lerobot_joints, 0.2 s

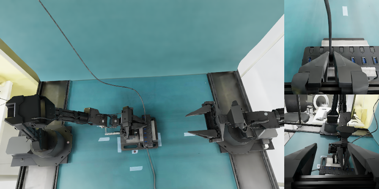R joints -1 -53 69 -10 -15 4, -5 -172 289, -2 100 0, 99 2 10, 55. L joints 12 15 44 19 -34 -11, 64 -8 74, 0 -90 -44, -100 0 1, 7. Camera -172 16 917, 43 -2 -90, -6 -100 0
{"right_j1.pos": -1.4, "right_j2.pos": -52.9, "right_j3.pos": 69.0, "right_j4.pos": -9.8, "right_j5.pos": -14.9, "right_j6.pos": 3.8, "right_grip.pos": 71, "left_j1.pos": 12.5, "left_j2.pos": 14.7, "left_j3.pos": 43.8, "left_j4.pos": 19.5, "left_j5.pos": -34.2, "left_j6.pos": -11.3, "left_grip.pos": 9}

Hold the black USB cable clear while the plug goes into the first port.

{"right_j1.pos": -4.7, "right_j2.pos": -49.4, "right_j3.pos": 68.3, "right_j4.pos": -16.0, "right_j5.pos": -17.4, "right_j6.pos": 3.9, "right_grip.pos": 70, "left_j1.pos": 12.4, "left_j2.pos": 11.3, "left_j3.pos": 41.8, "left_j4.pos": 21.7, "left_j5.pos": -30.8, "left_j6.pos": -14.5, "left_grip.pos": 0}
